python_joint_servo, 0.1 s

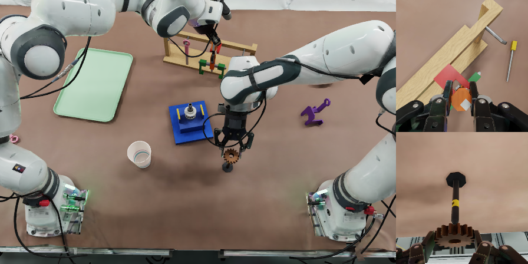R joints 30 11 24 -135 34 117 35, 121 -127 132, -67 4 -74, -6 -100 -1, 57. L joints -23 35 -30 -89 15 147 8, 549 -68 250, 23 -41 -88, -88 -48 -1, 22. Camera -262 6 1100, 44 -1 -90, 1 -100 2
right.servo_j([0.518, 0.184, 0.417, -2.359, 0.599, 2.039, 0.609])
right.gripper.move(0.057)
left.servo_j([-0.400, 0.611, -0.517, -1.552, 0.266, 2.572, 0.137])
left.gripper.move(0.022)

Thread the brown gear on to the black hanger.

right.gripper.move(0.017)
left.servo_j([-0.411, 0.652, -0.506, -1.506, 0.279, 2.586, 0.145])
left.gripper.move(0.000)
